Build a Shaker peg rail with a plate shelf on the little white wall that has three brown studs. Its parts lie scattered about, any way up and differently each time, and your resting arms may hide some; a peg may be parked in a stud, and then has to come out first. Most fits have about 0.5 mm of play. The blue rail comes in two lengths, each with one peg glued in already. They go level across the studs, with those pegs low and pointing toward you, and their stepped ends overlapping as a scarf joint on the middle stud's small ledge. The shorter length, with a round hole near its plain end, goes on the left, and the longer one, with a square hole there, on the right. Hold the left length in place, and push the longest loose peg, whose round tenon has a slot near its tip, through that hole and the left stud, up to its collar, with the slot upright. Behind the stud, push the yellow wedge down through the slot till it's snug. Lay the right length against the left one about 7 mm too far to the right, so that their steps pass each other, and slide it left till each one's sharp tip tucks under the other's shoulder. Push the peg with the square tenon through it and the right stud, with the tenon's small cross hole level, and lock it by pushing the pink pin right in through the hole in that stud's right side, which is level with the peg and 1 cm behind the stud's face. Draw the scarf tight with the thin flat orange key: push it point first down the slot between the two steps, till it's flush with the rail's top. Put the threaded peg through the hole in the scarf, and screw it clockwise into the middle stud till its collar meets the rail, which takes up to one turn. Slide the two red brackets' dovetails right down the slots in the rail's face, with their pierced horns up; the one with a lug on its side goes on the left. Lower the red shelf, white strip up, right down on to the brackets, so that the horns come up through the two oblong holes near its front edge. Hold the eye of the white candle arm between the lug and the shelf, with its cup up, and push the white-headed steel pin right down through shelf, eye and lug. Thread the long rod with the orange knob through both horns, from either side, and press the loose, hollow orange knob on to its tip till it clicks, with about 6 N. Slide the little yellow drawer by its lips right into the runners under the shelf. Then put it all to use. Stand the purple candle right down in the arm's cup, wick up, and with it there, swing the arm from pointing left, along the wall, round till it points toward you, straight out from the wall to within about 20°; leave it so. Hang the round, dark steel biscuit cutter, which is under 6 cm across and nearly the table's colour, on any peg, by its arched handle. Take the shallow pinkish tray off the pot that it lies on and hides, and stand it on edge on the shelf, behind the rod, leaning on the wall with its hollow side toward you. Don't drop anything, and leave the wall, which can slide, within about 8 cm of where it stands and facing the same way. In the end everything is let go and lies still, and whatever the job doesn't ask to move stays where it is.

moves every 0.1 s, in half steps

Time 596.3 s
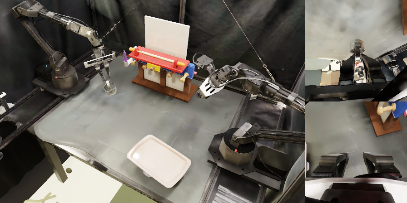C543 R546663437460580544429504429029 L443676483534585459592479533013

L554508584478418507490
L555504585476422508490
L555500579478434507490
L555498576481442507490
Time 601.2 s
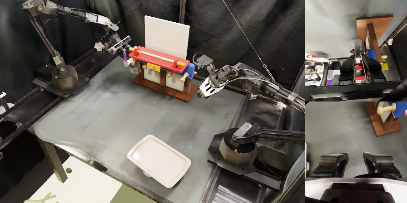C543 R546663437460580544429504429029 L468674520555578470552496585013

L497510500
L496514499
L493516499
L493516496
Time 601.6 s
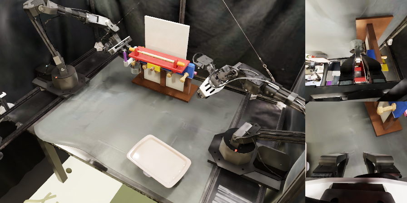C543 R546663437460580544429504429029 L469675520555578470552496585013

L493516496
L494514497
L493510496
L493508496
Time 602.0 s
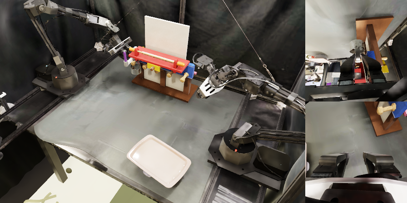C543 R546663437460580544429504429029 L469675520555578470552496585013

L491508498
L491508498
L494504497
L496504499
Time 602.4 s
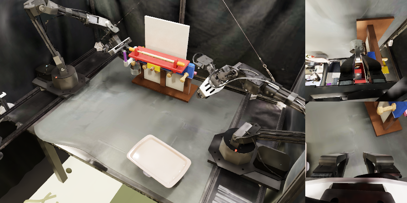C543 R546663437460580544429504429029 L468676520555578470551497586013

L496504499
L496502499
L500500500
L500500500
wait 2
L500500500500500500514
L500500500500500500510
L500500500500500500508
hold
